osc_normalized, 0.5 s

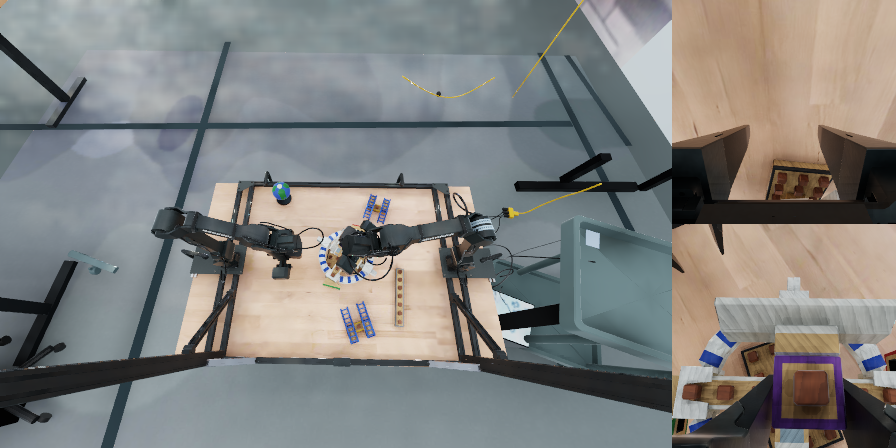R 12 -13 188, 31 47 -83, 85 -52 2, 31. L -4 204 75, 0 -26 -97, 100 -2 1, 55. Camera -290 22 1046, 41 1 -91, 2 -100 0

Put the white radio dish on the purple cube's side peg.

[-0.010, -0.006, -0.025, 0.011, 0.011, -0.014, 1.00, 0.000, 0.000, 0.000, 0.000, 0.000, 0.000, -0.38]
